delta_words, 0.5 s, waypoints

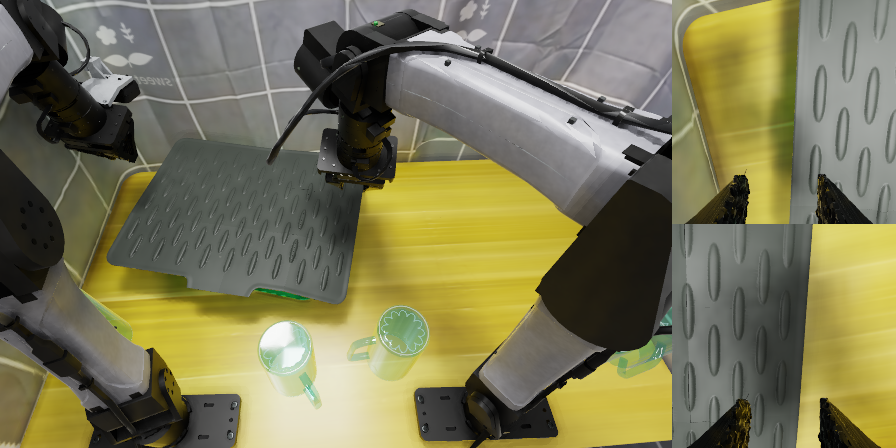R 36 400 368, 0 96 28, 99 3 -11, 35. L -348 404 431, 1 96 28, 99 3 -14, 35. Camera 592, 2 81 59, 100 -2 0

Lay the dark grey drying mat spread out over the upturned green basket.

R right 10 up 3 near 3 cw 2 tipright 3 open 1 L right 8 up 8 near 7 cw 1 tipright 2 open 1
